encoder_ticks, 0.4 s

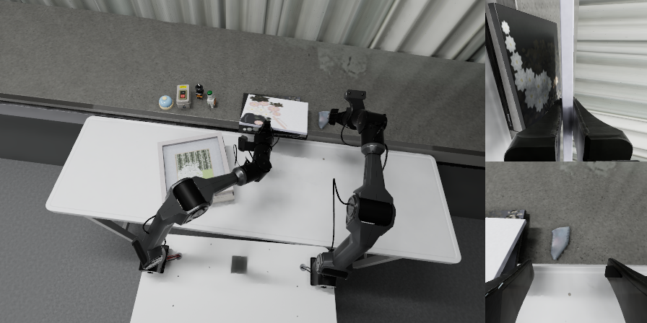R joints -4 103 -100 3 46 -5, 494 -334 255, 69 -3 -72, -5 -100 0, 76. L joints -51 121 -91 -87 -42 -28, 468 -62 198, 96 -8 -28, 28 0 96, 10. Camera -110 6 1001, 46 1 -89, 7 -100 2
2004,3217,914,2080,2573,1987,76,1472,3429,1012,1057,1573,1732,10

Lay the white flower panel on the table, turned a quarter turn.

2004,3217,914,2080,2573,1987,75,1470,3423,1010,1065,1569,1727,0
